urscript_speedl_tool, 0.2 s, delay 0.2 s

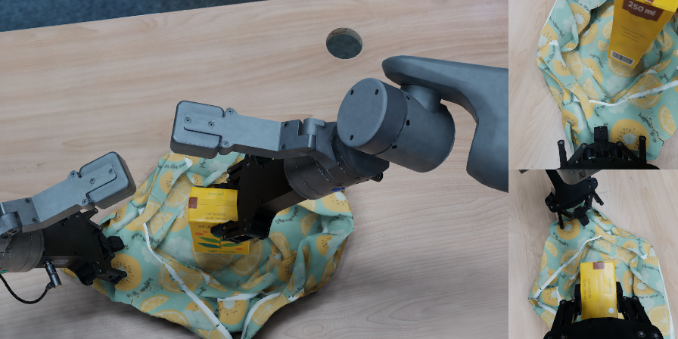R -29 809 308, -58 82 3, 5 0 100, 38. L -165 901 296, 51 82 26, 45 0 -89, 0. Camera 941, 0 92 40, 100 0 0

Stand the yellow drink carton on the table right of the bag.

speedl(in_tool([0.004, 0.003, -0.011, -0.01, 0.00, 0.00]), a=5) # right
rq_move(255) # right
speedl(in_tool([0.000, 0.000, 0.000, 0.00, 0.00, 0.00]), a=5) # left
rq_move(255) # left
